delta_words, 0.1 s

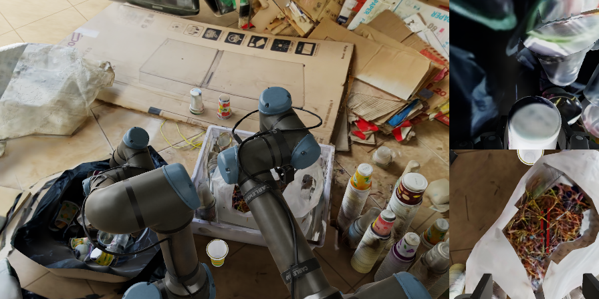R 139 1021 706, 6 100 4, -52 0 85, 88. L -409 1314 880, -43 90 8, -12 3 -99, 50. Camera 1419, 0 79 61, 100 0 0

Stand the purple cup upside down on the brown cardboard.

R close 1 L right 12 up 31 away 4 tipaway 0 open 1
